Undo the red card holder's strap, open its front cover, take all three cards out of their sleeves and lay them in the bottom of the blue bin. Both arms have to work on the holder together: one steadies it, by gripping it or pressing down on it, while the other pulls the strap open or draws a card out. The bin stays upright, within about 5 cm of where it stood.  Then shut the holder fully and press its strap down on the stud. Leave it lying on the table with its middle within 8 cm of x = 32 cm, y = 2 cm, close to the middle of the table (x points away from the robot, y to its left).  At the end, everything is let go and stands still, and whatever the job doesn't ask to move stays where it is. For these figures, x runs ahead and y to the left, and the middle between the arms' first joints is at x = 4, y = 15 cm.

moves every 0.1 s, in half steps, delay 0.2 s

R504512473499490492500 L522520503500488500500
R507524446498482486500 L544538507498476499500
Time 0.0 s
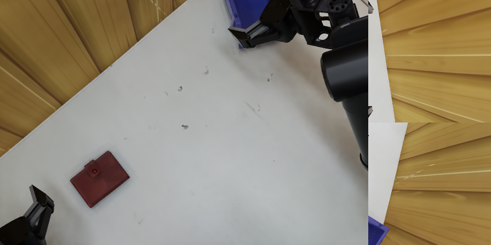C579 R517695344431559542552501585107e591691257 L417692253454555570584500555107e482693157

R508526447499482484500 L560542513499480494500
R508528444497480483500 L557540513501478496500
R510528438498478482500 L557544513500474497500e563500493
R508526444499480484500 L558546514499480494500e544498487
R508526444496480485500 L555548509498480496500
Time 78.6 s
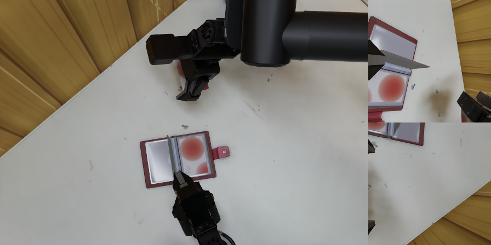C579 R490727320456589488475500597084e589655305 L490738266466562571590500543000e467689154

R542490562500502500490 L478510497
R544492563 L485504507
R543492564500502503490 L492498514
R544492563500500503490 L499492519
R544492563 L501502513
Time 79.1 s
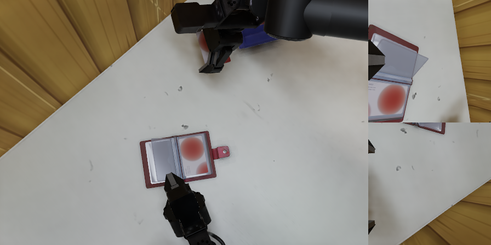C579 R500726333457589487473500596084e595649307 L487740266466562571590500543000e466688154

R543490564 L503510507
R541490563500502500490 L505514503
R541490566 L504514501
R540490565 L502514501
R541490566502504504490 L500512500
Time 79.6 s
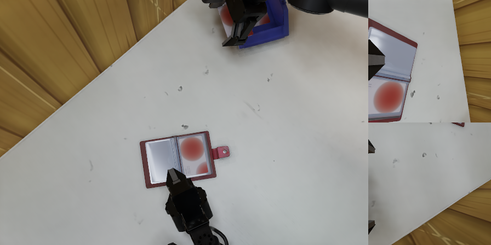C579 R513724348459590486469501595084e599646307 L488742268466562571590500543000e467689156

R540488565 L502494501
R541488566500502503490 L503480500
R539486567 L502470501e502500494
R517488542501504506490 L513472516489506495520e501502520
R497490518501504506490 L531478529476514488520
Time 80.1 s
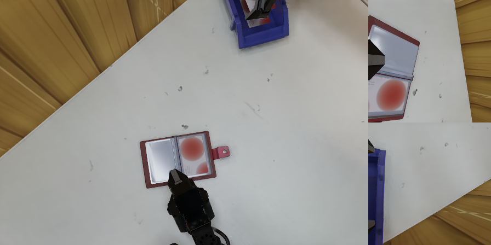C579 R525723363460591485468502595084e599644308 L489741268466562571590501543000e468689158

R490492507501504506490 L534472541478516489534
R491492509501504506490 L525476537483514493524
R493492507501504506490 L519486528486512495514
R491492506501504506490 L513494524491510499523
R494494505 L512498521496510499520
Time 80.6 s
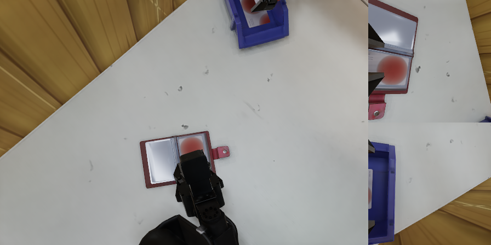C579 R525723364459590486468501595084e598644308 L498738274481578560595500530038e468689168

R498496503 L511500515496510499513
L510500510496508499500
L510500510496506499500
L510500510496506499500
L509498511497506500500
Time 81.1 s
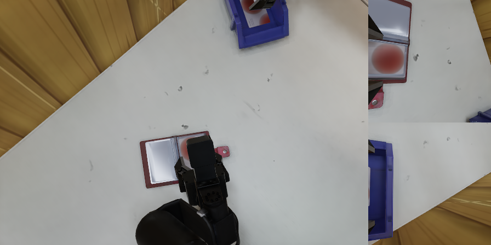C579 R525722365458590486469500595084e598644308 L501739277487581557597500523057e467689174

L507500510498506499500
L505500506
hold
hold
hold
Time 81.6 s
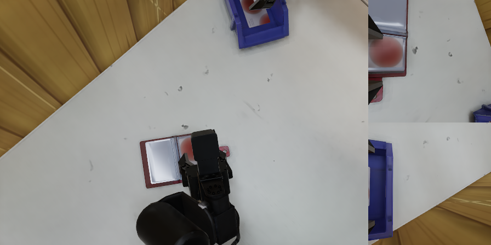C579 R525722365458590486470500595084e598644308 L503739278489582556598500519057e468688177

R500530500 L496510499499502502500
R500560500 L492522497499504502500
R503558495 L491520496
R502558497 L492518497
R500566500 L497518500
R502558494 L497516498
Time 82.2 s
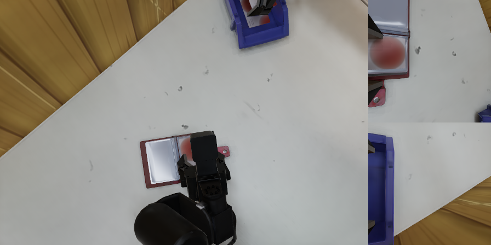C579 R524732366457589487469499595084e593649308 L502743278490582556599500517057e467688177

R502550497 L498512499
R500552500 L498514499
R501546496 L498510499500500500481
R502534497 L500504497500500500481e489496502
R503520500 L501502498500500500486e489494502
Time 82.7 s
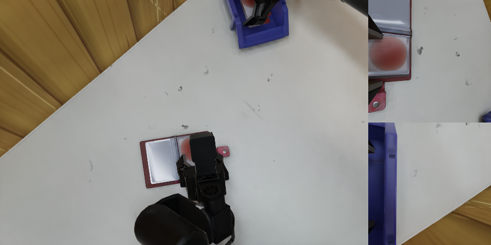C579 R524744365457590487469500595084e585654306 L502746278490582556598501517055e467688177

R501512498 L500504497500500500492
R500504500501500498514 L498498496500500500492
R498502499500500500511 L498490496500500500492
R498500499498500499508 L497484498
L494480501
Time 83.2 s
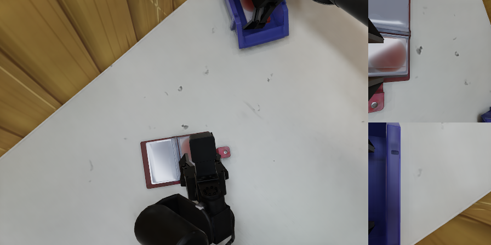C579 R525748365458590487469500595093e583656306 L502745278490582556599500517047e465687177

R498470499 L490482500
R501440498 L489484502
R500454500 L492490501
R498454499 L492494501
R500440497 L490496500
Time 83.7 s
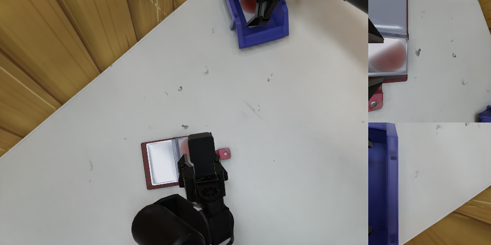C579 R525741365459590487470500595094e588653307 L501742278490582556599500517046e464687177

R499434504 L490496500
R496432502 L492498501
R497428500 L493498500e486492502
R498442503 L493498500e486492502
R488476472500500503488 L493500500
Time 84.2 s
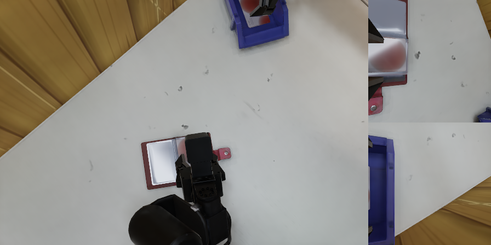C579 R525727365459590486470501595094e596646308 L500742277490582556599500517046e464687176

R482498443500502503488 L496502502
R482506428499502502492 L497502500
R482506428497502500486 L497502500500500500514
R482506428497502500488 L497500500500500500512
R480506432499502502492 L496500499500500500508
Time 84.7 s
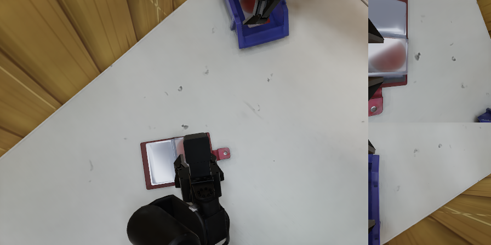C579 R521722353457589488472500596080e604642307 L500742277490582556599500517048e462686177

R481506433500502500486 L497498500
R481504430500502500487 L497496500
R481504430499500502492 L497494500
R483504431497500500486e510512490 L499482502
R483506431497502500488e507516490 L499470502
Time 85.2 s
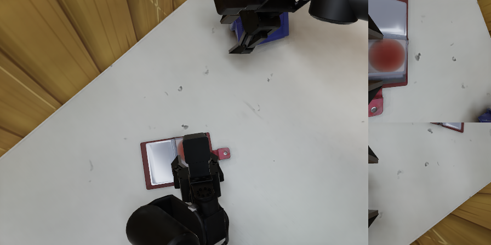C579 R516723338455589489475499597061e608642305 L499742277491582556599500517056e462686177

R476506429498502503492 L499466504
R478506428499502502486 L513478495510500503478
R478504428499502502487 L528490488521500505478
R479504429498502503492 L540502475520502502485
R478504431499502502486 L541502473522502501472
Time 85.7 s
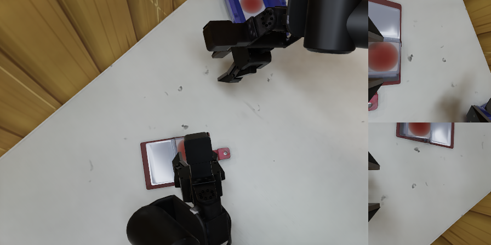C579 R510725319454588490478499597039e610645303 L501736277488577563598501518039e462686174

R478506428497502500488 L540500475523500502475
R476504429496500502492 L541504473520500502484
R480504432499502502486 L533520482518502503485
R478504428499502502487 L523534489516502502488
R478504428498500503492 L514544490512500501495
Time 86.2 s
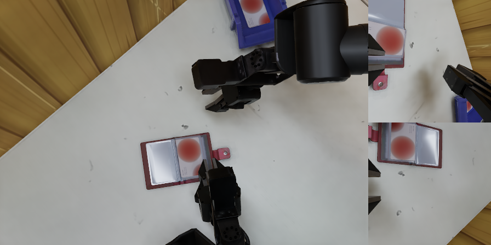C579 R505726303453588492481499598022e608651301 L509736273486562577598500517005e465688164

R478506431499502502490 L509528491
R480506432497502500491 L505510493
R479504436
R486504461499502502500
R490514473499502502496
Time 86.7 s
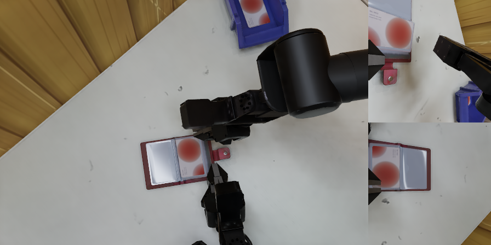C579 R500727286451587492482500598002e604658299 L511742271486558580598500517000e467689162

R494524481
R496526482
R495522487
R495518489
R496516492
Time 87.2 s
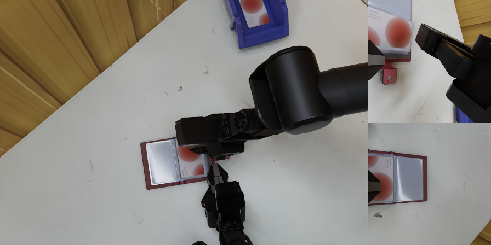C579 R498732281451587492483500599000e602663296 L511742272486558580598500517000e467689162

R496514492
R496514492
R496514492
R497512493
R498506496
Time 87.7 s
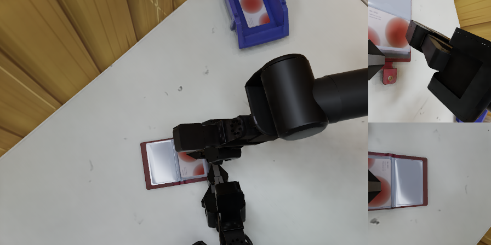C579 R497735279451587492483500599000e600665295 L511741271486558580598500517000e467689162

hold
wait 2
R482510497 L504504501502502501500
R463516496 L507508500
R467522494 L506518499
R480526498 L504520501
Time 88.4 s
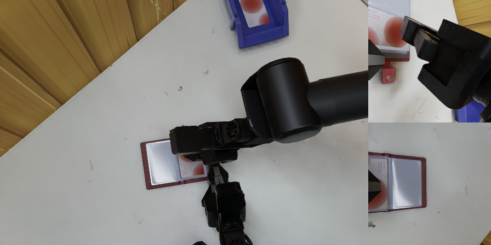C579 R495737278450587492483500599000e599666294 L511742272486557581599500517000e468689162

R491528499 L501520498
R496524499 L501516498
R498520496 L503510500
R499516494 L501506498
R500512493 L501506498
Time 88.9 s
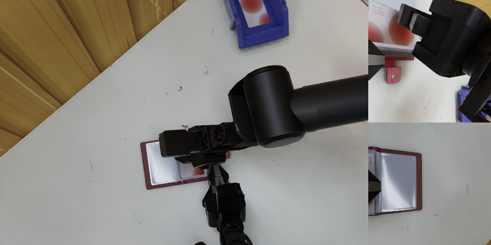C579 R490743278450586492483499599000e594670293 L512745272486556581599500517000e469690162

R503512492 L501506498
R499510492 L501506498
R494508491 L501506498
R491506491 L501506498
R500500500500500500500 L500500500
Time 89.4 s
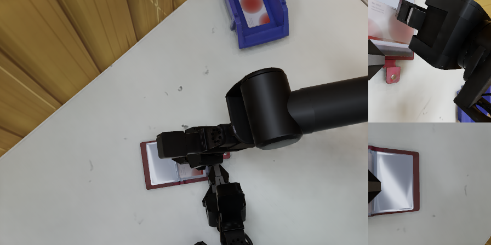C579 R488743277449586492483499599000e593670293 L512745272486556581599500517000e469690162

R500500500
R513504502
R512504501
R509504501
R506504499
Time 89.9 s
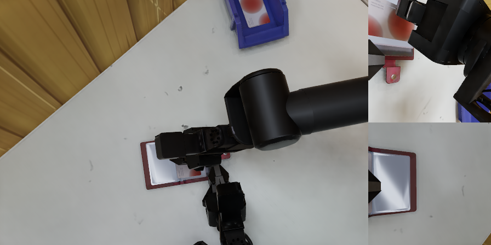C579 R488743277449586492484499599000e593671293 L512745272486557581599500517000e469690162

R506502499
R504500501498498496500 L500502500
R504496501497498493500 L500504500
R509498504 L500506500
R514502505 L500506500
R510508503 L498506499
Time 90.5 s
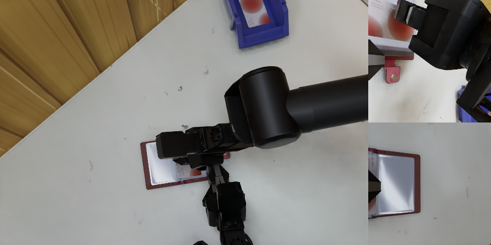C579 R490743277452587491483500598000e593670293 L512745272486557581599500517000e469690162

R506512499 L500506497
R499508494 L500506497
R498504496 L500506497
R492498497 L500506497
R488498499 L500506497
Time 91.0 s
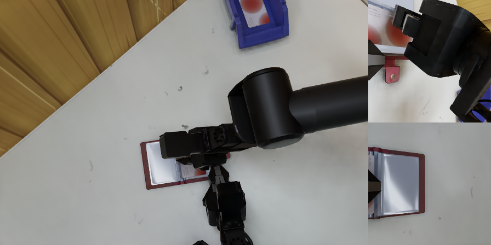C579 R491744277452587491483500598000e593670293 L512745272486557581599500517000e469690162

R486496500 L500506497
R486496500 L500506497
R490492500 L500506497
R495488504 L500506497
R505492506 L500506497
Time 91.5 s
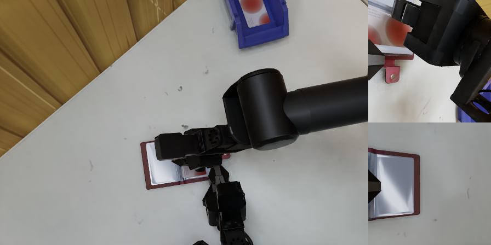C579 R489744276452587491483501598000e592671293 L512745272486557581599500517000e469690162

R514498508 L500506497
R512506504 L500506497
R504510498 L500506497
R499506494 L500506497
R498502496 L500506497
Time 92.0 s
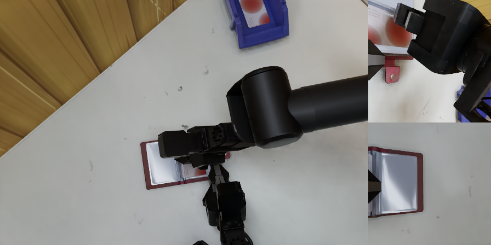C579 R491744277451587491483500598000e593670293 L512745272486557581599500517000e469690162

R490498497 L500506497
R484498498 L500506497
R486492500 L500506497
R493486503 L500506497
R495476504500500500525 L500506497
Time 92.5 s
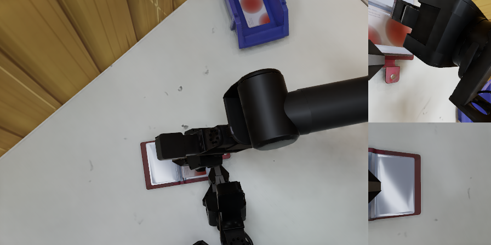C579 R489744276452587491483501598000e592671293 L512745272486557581599500517000e469690162

R494470505502500501525 L500506497
R494472505502500501519 L500506497
R493488500498500513518 L500506497
R490500497497500522514 L500506497
R505512493495500514509 L500506497
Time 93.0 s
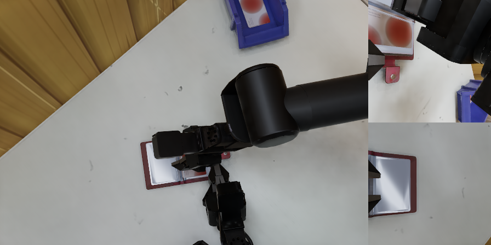C579 R487738277448585491483500599028e592670293 L512745272486557581599500517000e469690162

R500510493495500514515 L500506497
R495510497497500518513 L500506497
R502514494497500515508 L500506497
R505510496498500506527 L500506497
R504502501500500500526 L500506497
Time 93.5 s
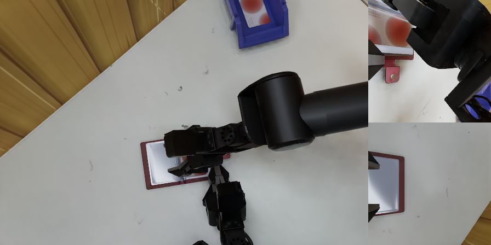C579 R486740275435575488483500598048e599669291 L512745272486557581599500517000e469690162

R499496502500500500540 L500506497
R499496502500500500528 L500506497
R499494502500500500517 L500506497
R499494502 L500506497
R498494503 L500506497
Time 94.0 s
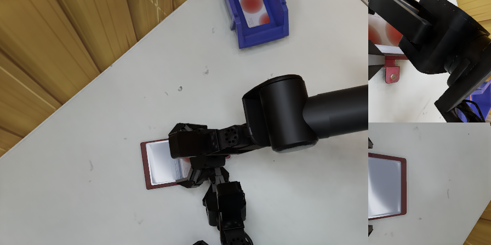C579 R487741275435575488483501598095e600669291 L512745272486557581599500517000e469690162

R498496503 L500506497
L500506497
L500506497
L500506497
L500506497
L500506497
L500506497
L500506497
L500506497
L500506497
L500506497
L500506497
Re509518477 L500506497
Re514536453 L500506497
R500502493e514544439 L500506497
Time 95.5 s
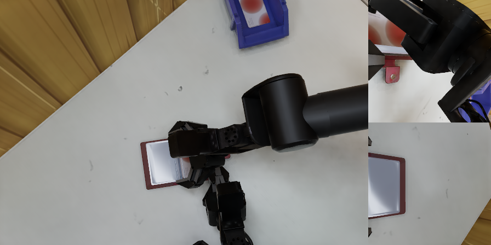C579 R486740277435575489482499598097e601671289 L512745272486557581599500517000e469690162

R502502497e512544435 L500506497
R504502501e510544431 L500506497
R508502503 L500506497
R510504507 L500506497
R507504510 L500506497
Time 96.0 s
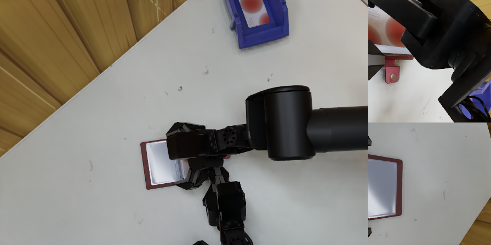C579 R485740274434574487482501598097e602678280 L512745272486557581599500517000e469690162

R505502506 L500506497
R504502505 L500506497
L500506497
L500506497
L500506497
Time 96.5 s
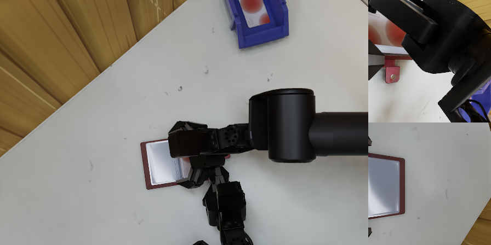C579 R486740275435575488483501598097e603679277 L512745272486557581599500517000e469690162

L500506497
L500506497
L500506497
L500506497
L500506497
R513486524501500496467 L500496497
R524472546503500490467 L500488497
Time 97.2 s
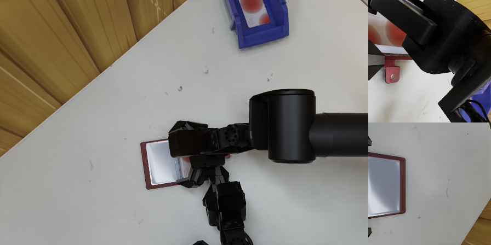C579 R486740276435575488483501598097e603679277 L512745272486557581599500517000e469690162

R521468557505502489476 L498484499
R518466554504502491460 L498486503
R524464556504500488466 L497492505
R521468557505500489478 L496496502
R520466555504500491461 L490480503494498498521
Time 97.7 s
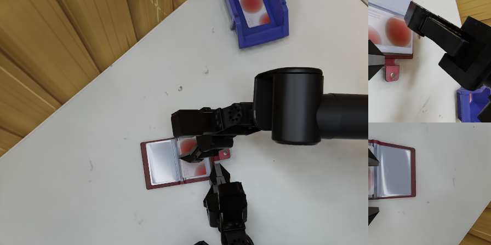C579 R493734287444582489483502599038e603675283 L512743272487558581599500516000e468690162

R526466557504500488466 L482464504485498497521
R521466557506500492479 L479456512488498496516
R508480530 L471474521482498497523
R501494508 L465492525473498496520
L457492536472498495532
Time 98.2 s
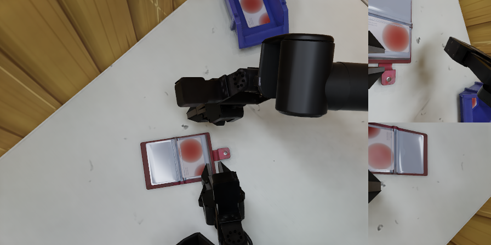C579 R498727298450586491483500599000e602669290 L510739271488567573599500517023e466689165

L453498535471498496523
L467510526484498498513
L484522516
L498530503
L502526501
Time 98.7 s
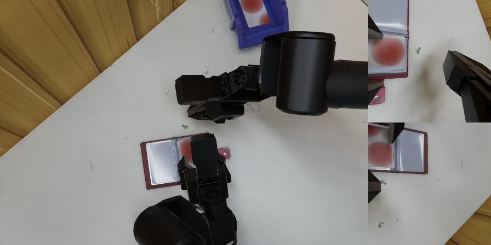C579 R498727298450586491483500599000e602669291 L502742277490582557599500517057e464687176

L502520501
L500516500
L500508500502498501481
L498506499500500500481
L502508497498500499486
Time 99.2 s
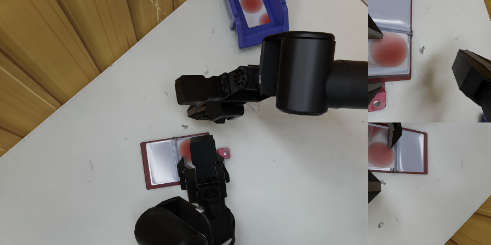C579 R498727298450586491483500599000e602669291 L502745277490582557598500518055e465687176

L505510493498500499493
L505510493498500499495
L506510495
L507510493
L506510492498502499506
L506510495
L506502495
L507496493
Re499492509 L505490493
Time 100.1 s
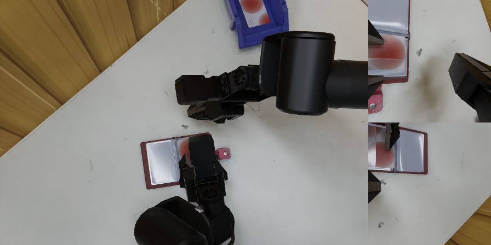C579 R498727298450586491483500599000e602669291 L501745278489581558598500518042e465687176

Re499492509 L498484496
R499500504 L492484501
L489484502
L487490501
L488494504
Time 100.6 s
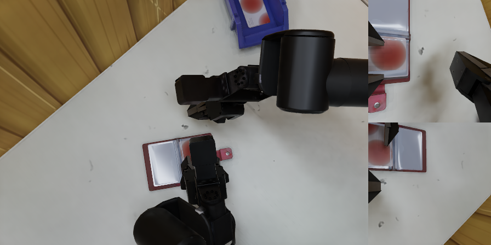C579 R498727299450586492483499598000e603668291 L502742276490582556599500517039e464687176

L489498502
L489498502
L492500501
L495500504
L497500505500498500518
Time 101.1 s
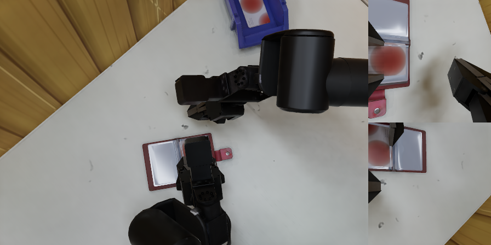C579 R498727298450586491483500599000e603668292 L500742276490582556599500517039e463686175

L495500504500498500518
L498498503502500501513
L498498503
L498498503
hold
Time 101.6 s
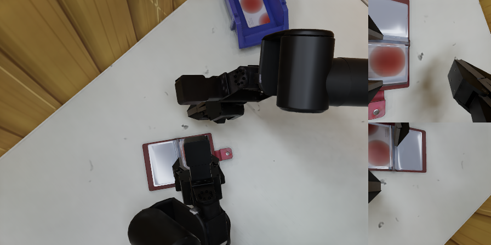C579 R498727298450586491483500599000e603668292 L500743276490582556598500518056e463686175

hold
L499498502
L500496500
L500476500
L501460498
L520468492516500502478
Re499492509 L538486481531500505478
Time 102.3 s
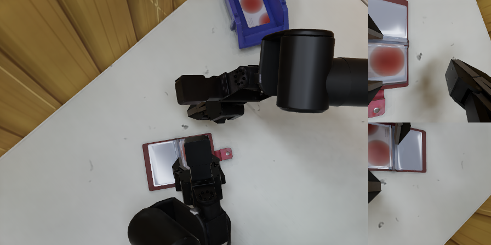C579 R498727298450586491483500599000e603668291 L500738276490582557598500517057e463687173

R504504471e501502498 L558506463529502504461
R505508445 L558506463528502502472
R504508439 L541504473518502503483
R502506445 L528524481512502501484
R501506447 L515532496514500500488
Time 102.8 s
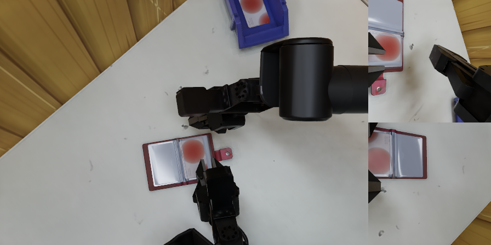C579 R499728292450586492483499599000e603669290 L508736272486565575598500518014e465688164

R502508442 L513544489509500501500
R502506462 L509528491
R500512473 L506512495
R496518478e493502503 L503502500
R496520478e495500504
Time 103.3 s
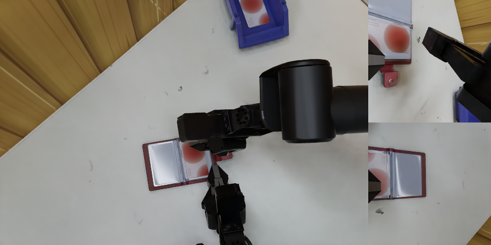C579 R499730282450586492483499599000e603673286 L511742271486557581598500518000e468690160

R498516489
R497512490
R497510490
R496510488
R496512488
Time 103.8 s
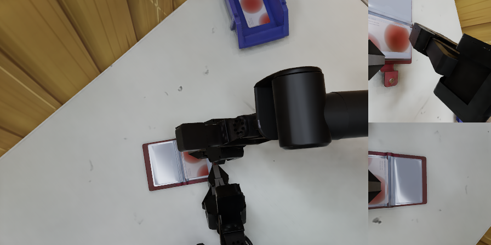C579 R498734279450586492483499599000e603673285 L511742271486558581598500518000e468690160

R498512489
R500506493
R499502494
R499500494
R501500496
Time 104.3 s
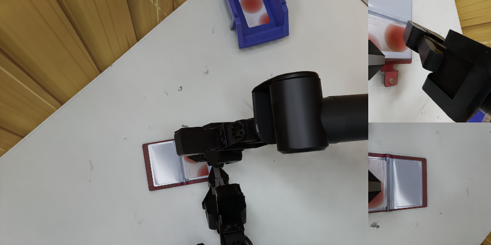C579 R498736278450586492483499599000e603674285 L511742271486558581598500518000e468690160

R500502497
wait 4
R500488527
R503476554
R504470577
R504470574501500498500
R504470574
